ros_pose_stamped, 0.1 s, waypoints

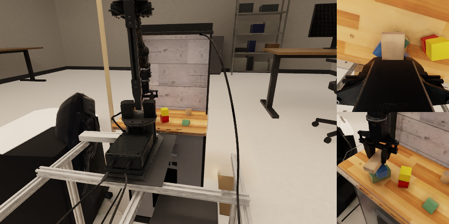R 235 48 88, -1 0 -100, 21 -98 0, 29. Camera -522 -177 341, 92 16 -35, 17 -99 -1
pose: {position: {x: 0.2346, y: 0.0476, z: 0.0879}, orientation: {x: -0.994, y: -0.106, z: 0.003, w: 0.001}}
gripper: {position: 0.0288}

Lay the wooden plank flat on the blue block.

pose: {position: {x: 0.2322, y: 0.0502, z: 0.0822}, orientation: {x: -0.994, y: -0.109, z: 0.012, w: 0.001}}
gripper: {position: 0.0174}
